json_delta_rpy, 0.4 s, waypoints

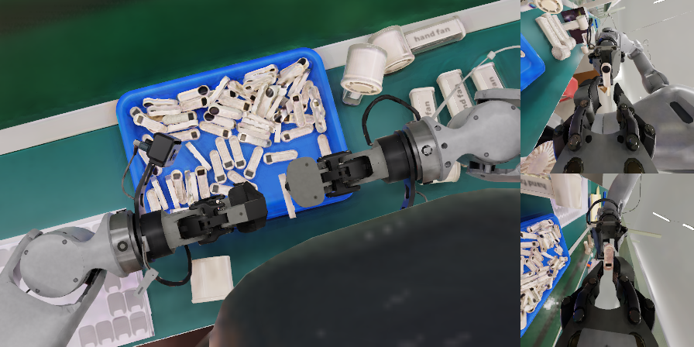R 285 -27 239, 0 100 -6, -16 6 99, 16. L 272 21 236, 0 -100 5, -17 5 98, 21. Camera 183 42 1022, 16 -4 -99, -26 -96 0

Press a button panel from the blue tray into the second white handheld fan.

{"right": {"position": {"x": 2.0, "y": 0.2, "z": 2.1}, "rotation": {"roll": 0.2, "pitch": -0.2, "yaw": -0.2}, "grip": 0.00}, "left": {"position": {"x": -0.5, "y": -11.7, "z": 0.0}, "rotation": {"roll": 0.2, "pitch": 0.0, "yaw": 0.1}}}
